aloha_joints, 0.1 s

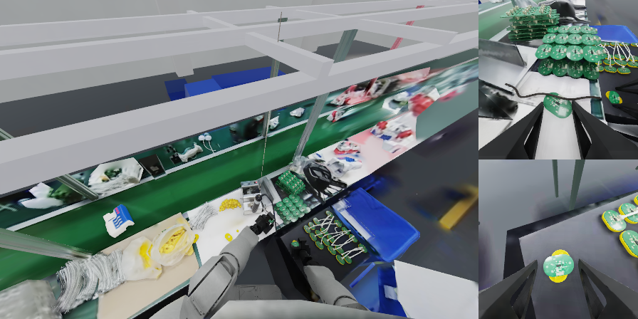R joints -1 -10 7 25 -12 20 10, 383 -316 -113, 71 8 -70, 7 -100 -4, 68. L joints 19 -5 -44 -22 1 -20 11, 508 -144 12, 54 -66 -52, -79 -61 -5, 47. Torso joints -30. Base. Camera 157 60 1028, 65 0 -76, -1 -100 0
[0.326, -0.096, -0.774, -0.384, 0.021, -0.351, 0.188, 0.53, -0.012, -0.176, 0.120, 0.443, -0.202, 0.341, 0.183, 0.76, -0.030, 0.000, 0.000, 0.000]

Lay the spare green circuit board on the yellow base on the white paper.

[0.325, -0.095, -0.773, -0.392, 0.021, -0.332, 0.184, 0.47, -0.013, -0.176, 0.120, 0.443, -0.202, 0.341, 0.183, 0.77, -0.030, 0.000, 0.000, 0.000]
